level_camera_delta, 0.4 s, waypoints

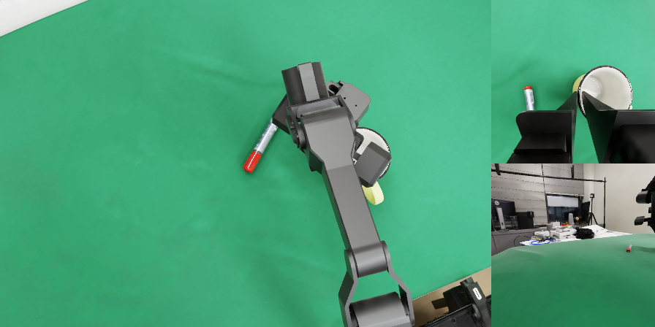R 159 1268 343, 28 93 23, 79 -9 -60, 6. Camera 1365, 1 97 23, 100 -1 0

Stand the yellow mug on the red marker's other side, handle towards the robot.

R495510505499500500494
